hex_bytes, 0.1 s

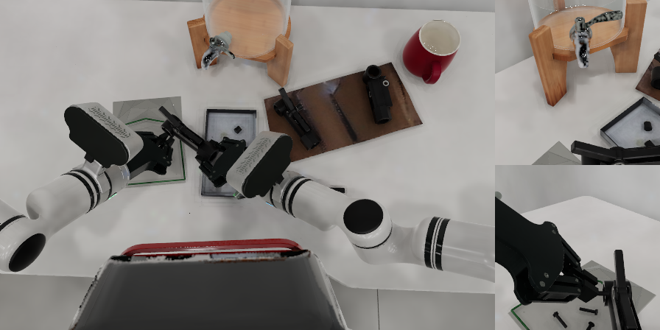R -66 727 244, -66 57 49, 63 5 78, 30. L -141 702 257, 38 72 59, 78 9 -62, 7. Camera 796, 0 96 29, 100 0 0

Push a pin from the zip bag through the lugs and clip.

800800800800800800FFF80E80380D800800800FFF
